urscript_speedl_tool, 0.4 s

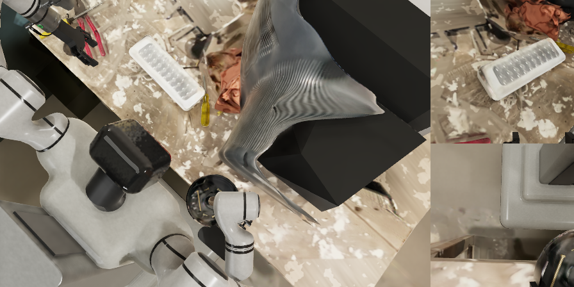R 49 1287 58, 0 100 -2, -76 1 65, 3. L -332 1213 493, 51 84 -21, 15 -32 -93, 62. Camera 1345, 0 98 20, 100 0 0

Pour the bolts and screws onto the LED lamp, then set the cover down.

speedl(in_tool([-0.005, 0.040, -0.007, 0.00, -0.05, 0.02]), a=5) # right
rq_move(255) # right
speedl(in_tool([0.000, 0.000, 0.000, 0.00, 0.00, 0.00]), a=5) # left
rq_move(0) # left
